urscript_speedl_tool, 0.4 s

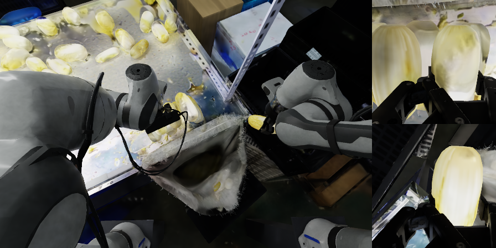R 308 704 294, 0 100 1, -32 1 -95, 53. L -122 756 324, 1 100 0, -90 0 -44, 49. Camera 830, 0 92 38, 100 0 0

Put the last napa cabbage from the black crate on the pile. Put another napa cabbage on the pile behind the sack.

speedl(in_tool([-0.129, 0.056, -0.032, -0.01, 0.00, 0.30]), a=5) # right
rq_move(217) # right
speedl(in_tool([-0.001, 0.000, -0.018, 0.00, 0.00, -0.01]), a=5) # left
rq_move(68) # left
